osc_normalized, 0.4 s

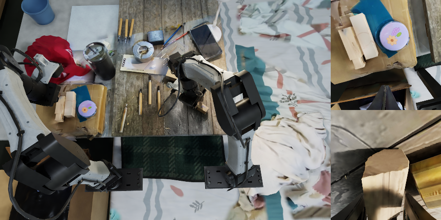R 290 -101 22, -17 -27 -95, 80 -60 2, 37. L 249 376 205, 15 -6 -99, -26 -96 1, 0. Camera -14 23 824, 33 0 -95, -2 -100 -1

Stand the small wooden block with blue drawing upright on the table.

[0.000, 0.000, 0.000, 0.000, 0.000, 0.000, 0.59, -0.002, 0.000, 0.000, 0.000, 0.000, 0.000, 1.00]
